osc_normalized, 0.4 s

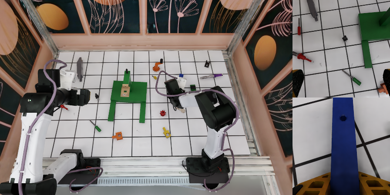R 408 -197 16, 67 -20 -71, -29 -96 -1, 24. L 245 287 277, 60 -9 -79, -14 -99 1, 93. Camera -167 -5 967, 49 -1 -87, -1 -100 1

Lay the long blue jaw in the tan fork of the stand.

[-0.078, 0.053, 0.364, -0.087, -0.069, 0.070, 1.00, -0.001, 0.000, 0.002, 0.000, 0.000, 0.000, -1.00]
